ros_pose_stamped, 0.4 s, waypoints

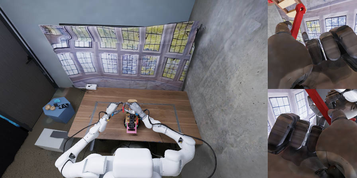R 490 100 347, 26 87 -42, -75 -8 -65, 13, tips -49 -157 229, -47 -176 229, -23 -147 130, -4 -151 127, 16 -156 123. L 532 122 294, 59 -51 -63, 76 8 65, 34, tips -69 145 223, -69 189 224, -30 149 127, -9 149 125, 11 154 120. Camera -87 5 1293, 65 0 -76, 2 -100 1
right_pose: {position: {x: 0.4900, y: 0.1002, z: 0.3475}, orientation: {x: -0.725, y: 0.427, z: 0.128, w: 0.525}}
right_gripper: {position: 0.0125}
right_thumb: {thumb_x: -0.0486, thumb_y: -0.1571, thumb_z: 0.2293}
right_index: {index_x: -0.0469, index_y: -0.1763, index_z: 0.2291}
right_middle: {middle_x: -0.0227, middle_y: -0.1471, middle_z: 0.1301}
right_ring: {ring_x: -0.0043, ring_y: -0.1512, ring_z: 0.1274}
right_little: {little_x: 0.0157, little_y: -0.1559, little_z: 0.1234}
left_pose: {position: {x: 0.5316, y: 0.1217, z: 0.2943}, orientation: {x: 0.675, y: 0.598, z: 0.060, w: 0.428}}
left_gripper: {position: 0.0336}
left_thumb: {thumb_x: -0.0695, thumb_y: 0.1449, thumb_z: 0.2235}
left_index: {index_x: -0.0692, index_y: 0.1885, index_z: 0.2238}
left_middle: {middle_x: -0.0301, middle_y: 0.1489, middle_z: 0.1272}
left_ring: {ring_x: -0.0092, ring_y: 0.1492, ring_z: 0.1249}
left_little: {little_x: 0.0105, little_y: 0.1543, little_z: 0.1202}

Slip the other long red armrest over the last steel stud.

right_pose: {position: {x: 0.4898, y: 0.1003, z: 0.3482}, orientation: {x: -0.724, y: 0.428, z: 0.128, w: 0.525}}
right_gripper: {position: 0.0000}
right_thumb: {thumb_x: -0.0487, thumb_y: -0.1569, thumb_z: 0.2293}
right_ring: {ring_x: -0.0042, ring_y: -0.1512, ring_z: 0.1275}
left_pose: {position: {x: 0.5349, y: 0.1198, z: 0.2914}, orientation: {x: 0.675, y: 0.598, z: 0.060, w: 0.427}}
left_gripper: {position: 0.0326}
left_thumb: {thumb_x: -0.0696, thumb_y: 0.1448, thumb_z: 0.2235}
left_index: {index_x: -0.0693, index_y: 0.1888, index_z: 0.2239}
